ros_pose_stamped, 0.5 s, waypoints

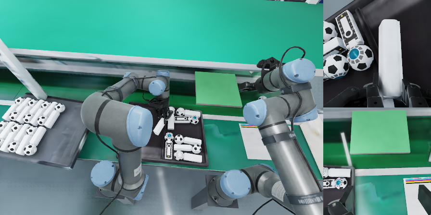R 382 -363 418, 48 1 -88, -1 -100 -1, 87. L 360 48 104, -50 -5 -86, 43 86 -29, 30. Camera -181 36 1039, 57 2 -82, 7 -100 2
right_pose: {position: {x: 0.3823, y: -0.3634, z: 0.4180}, orientation: {x: -0.968, y: 0.006, z: -0.250, w: 0.005}}
right_gripper: {position: 0.0871}
left_pose: {position: {x: 0.3602, y: 0.0484, z: 0.1040}, orientation: {x: -0.252, y: -0.932, z: 0.092, w: 0.243}}
left_gripper: {position: 0.0299}

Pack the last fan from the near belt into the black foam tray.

left_pose: {position: {x: 0.3401, y: -0.0427, z: 0.1141}, orientation: {x: -0.630, y: -0.747, z: -0.107, w: 0.182}}
left_gripper: {position: 0.0000}
